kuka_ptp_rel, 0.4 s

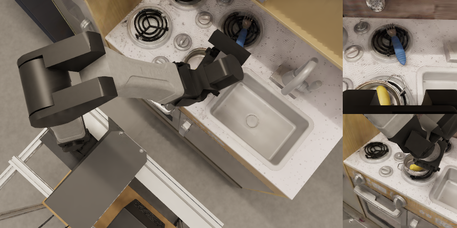R joints -31 102 47 6 -25 -24, 362 -152 115, 72 5 -69, 6 -100 -2, 20. Camera 96 -237 884, 14 13 -98, 67 -74 0

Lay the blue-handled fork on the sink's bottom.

PTP_REL {A1 0.35, A2 -2.43, A3 7.08, A4 -1.97, A5 -4.73, A6 0.57}
GRIP(20.3)
